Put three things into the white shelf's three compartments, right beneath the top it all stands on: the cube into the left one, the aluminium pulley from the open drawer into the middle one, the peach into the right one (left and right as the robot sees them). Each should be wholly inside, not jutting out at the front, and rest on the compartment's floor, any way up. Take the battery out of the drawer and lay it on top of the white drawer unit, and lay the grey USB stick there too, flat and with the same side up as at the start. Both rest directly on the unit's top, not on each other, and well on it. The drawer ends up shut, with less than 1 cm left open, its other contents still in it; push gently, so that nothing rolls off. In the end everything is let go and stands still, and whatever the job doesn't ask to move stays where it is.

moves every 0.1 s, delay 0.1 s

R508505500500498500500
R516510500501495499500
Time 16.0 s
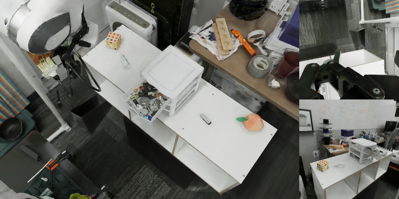C562 R434669366471596504436478573088e399596257

R529517500501491498500
R539523500501489498500
R544527500501487497494
R546528500502486497494
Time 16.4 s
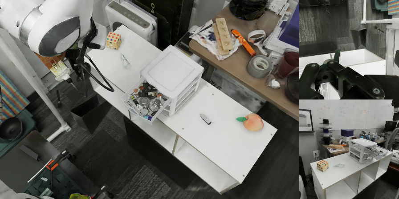C562 R442674365472596502429478567086e402595260

R546527501502486497493
R546525501502486497500
R546524501502486497500
R546523502501485497500
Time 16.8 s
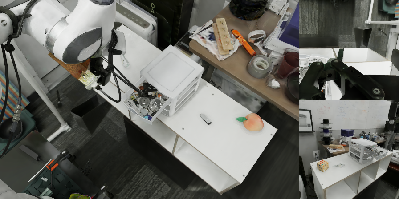C562 R454683365474597501421478557079e407595266

R547523502501485497500
R547523503501485497500
R548523503502486497494
R548523503502486497494
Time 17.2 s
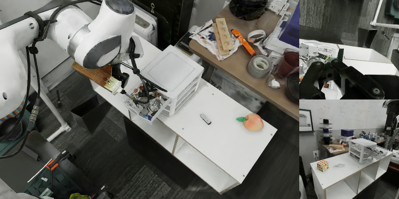C562 R466690364476597499413479545078e412595272

R549522503501486497493
R549521503501486497500
R550520504501486497500
R551519504502485497500
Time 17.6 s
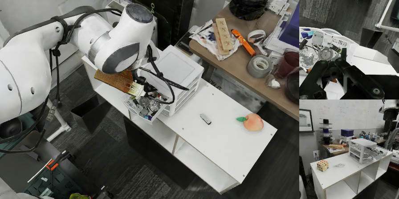C562 R479698364478598498408480534071e419597278

R552517503502485496500
R553516503501485496500
R553513503501485496494
R554512503501485497494
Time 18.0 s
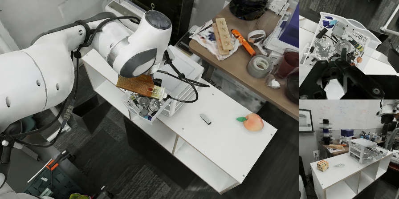C562 R492703364481598497404482521069e425600284

R555510504502484497493
R556509503502484497500
R557506503501484496495
R557504503501484496500
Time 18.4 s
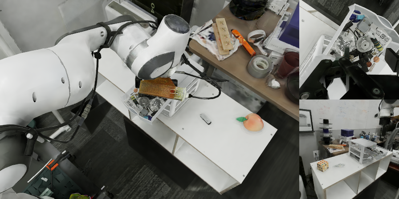C562 R507706364484599497401484506062e432603289

R556502504501484496500
R556502504501484497500
R555505503501483497495
R555508502501483497495
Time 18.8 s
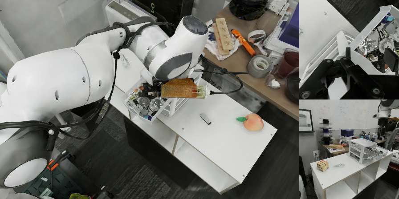C562 R520707364488599497401487493058e438607293

R553513501500483497494
R552517501500483497500
R549522502501483497500
R548526503501483497500
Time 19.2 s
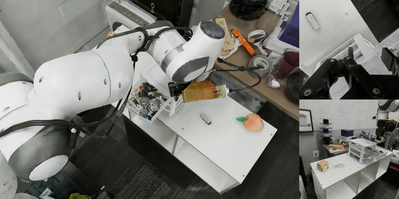C562 R535712363491600497403490476052e447614297

R546530504501484497495
R543533504501484497495
R540536505502484497494
R537537505502485497500
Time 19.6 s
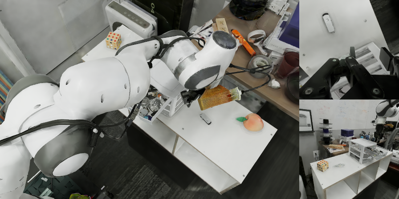C562 R546723363493600497408492462046e454621301

R535538505502485497500
R533539505502485496500
R531538505502486496500
R528535505502487497500
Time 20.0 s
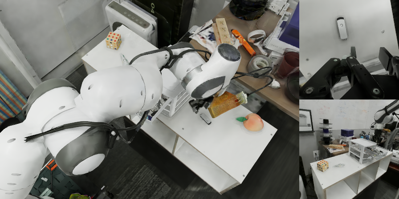C562 R554735363496600497414495450044e460629303

R524527504502489498500
R521521504502490498494
R519516504502491498494
R517513504502492498500
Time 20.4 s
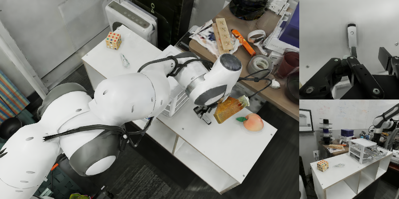C562 R558744363497600498418497442038e464635304

R515511504502494498500
R513509504501495498500
R512508504501495498500
R511507504501495498500
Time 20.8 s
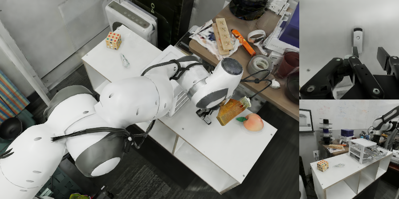C562 R561747363498600499421498439038e466638304

R511507503501495498500
R511507503501495498500
R510505502501496499500
R509502502501497499500
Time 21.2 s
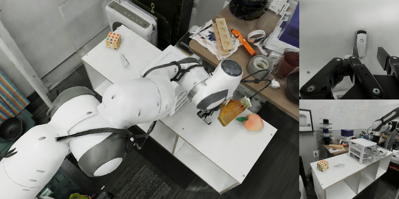C562 R562749363499600499422498437038e467640305

R508500502501498499500
R506499503
R505498503
R505499502
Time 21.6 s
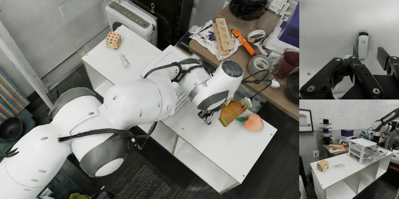C562 R563750363499600499423499436038e468641305

R505499501
R504500500
R502500500
hold
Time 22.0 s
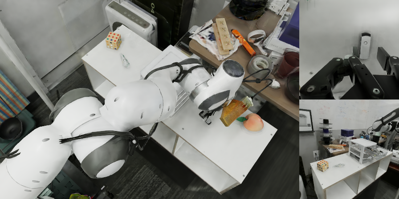C562 R564750363500600500424499436038e468641304

hold
hold
hold
hold
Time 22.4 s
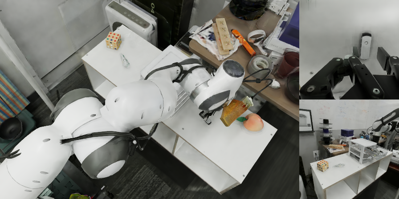C562 R564750364500600500424499435038e469642304

hold
R499503501
R498506501
R497507502
R496509502
R496509502
R496508502
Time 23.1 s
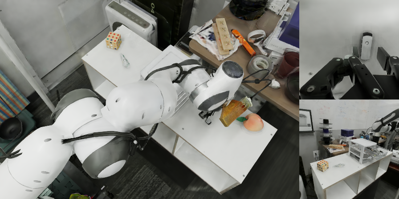C562 R563752364499600500424499435038e469643305

R496509501
R497509501
R497509500
R497509500
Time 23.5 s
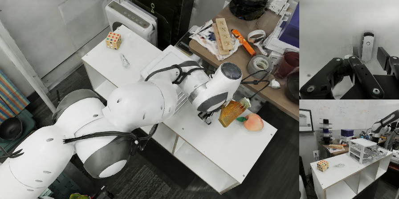C562 R563754364499600500424500435038e469644305

R498509500
R498509500
R498509500
R498510500
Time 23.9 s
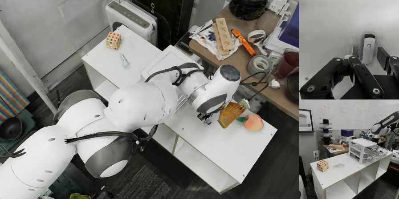C562 R563757364499600500424499435038e470645305

R498509500
R498508500
R498508500
R499508500
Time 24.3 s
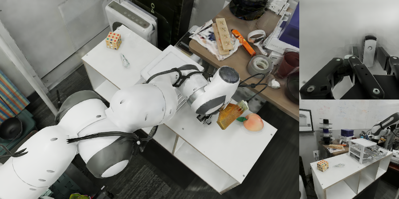C562 R563759364499600500424499435038e470646305

R498509500
R498512500
R498514500
R500500500
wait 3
R500500500500500500462
R500500500500500500462
R500500500500500500465
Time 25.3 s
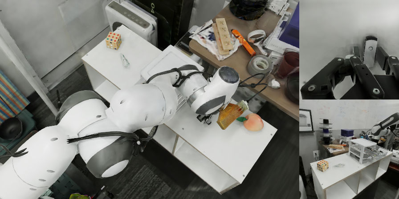C562 R563759365500600500424500435025e470646305

R499501499500500500475
R499502499500500500483
R499502499500500500483
R499502499500500500483
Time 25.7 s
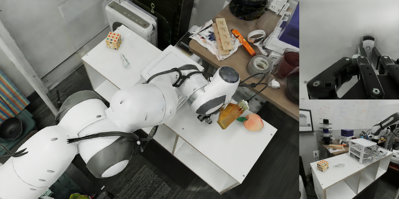C562 R563759365500600500424500435017e470646305

R499501499
R499501499
R499501499
R499501499
R499501499
R499501499
R499501499
R499501499
R499501499
R499501499
R499501499
R499501499
R497495500500503500490
R496488500500506500490
R494475502500512500490
R491461503500518501490
R488445504500523501490
R484433503500526501490
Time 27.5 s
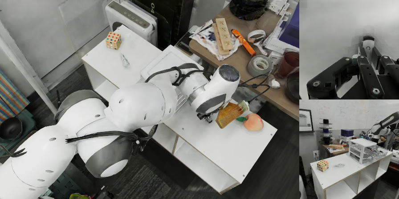C562 R564756365501600500418501443017e469644305

R481427502500528502490
R478426502500529502490
R476426502500529503490
R475427502500530503490
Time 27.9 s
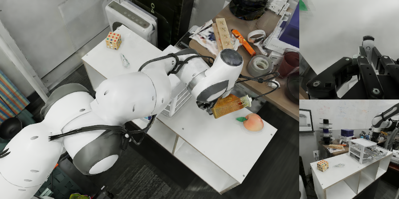C562 R561735368502600500405502470017e463634305

R473430504500530503490
R472434506501530503490
R469442510501529503490
R467448512501529503490
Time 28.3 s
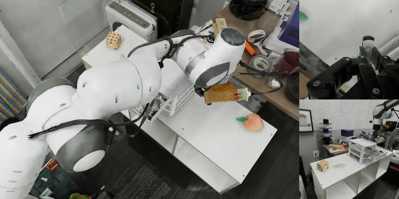C562 R557719370502600500400502494017e458628304

R464457514501529503490
R463463516501530503490
R461472517501530503490
R459478518500529503490
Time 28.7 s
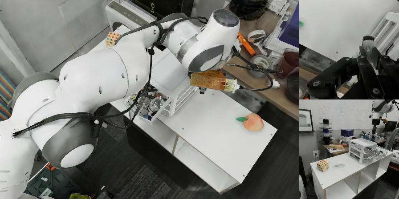C562 R550708375502600500403502522017e453623305

R457485520500528503490
R456489522500526502490
R456492522501525502490
R457493521501524502490
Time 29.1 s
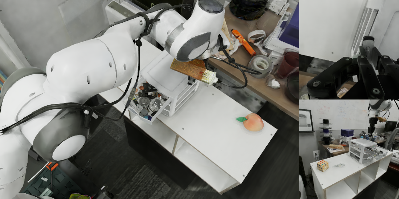C562 R538707384501600499413501549017e448620307

R469492514502518501490
R476494509502515501490
R481497506502514501490
R484502504502510501490
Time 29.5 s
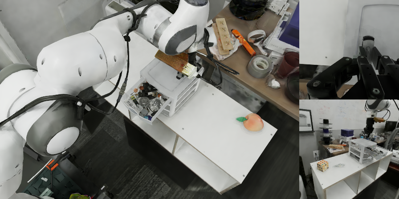C562 R531708389501600499422502562017e444619309

R485505505502507501490
R487502504502505501490
R490501503502504502490
R492500502502503502490
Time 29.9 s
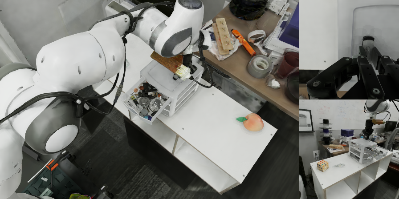C562 R529712390501600499424502565017e444619309

R494500502502503501490
R494501503502502501490
R495502503
R495502503
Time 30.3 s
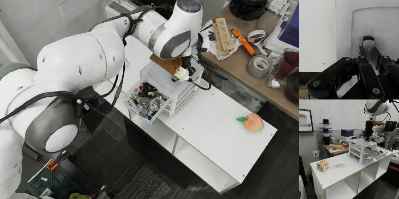C562 R528715389501600499424501565017e443619309

R495502504
R495499505
R495499505
R495499504
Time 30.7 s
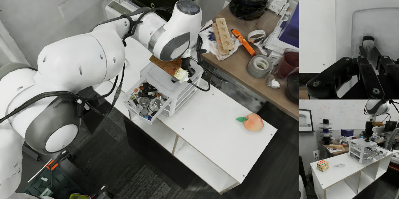C562 R528715389501600499424501565017e443619309

R495499504
R495499504
R495499503
R496499502
R497499501
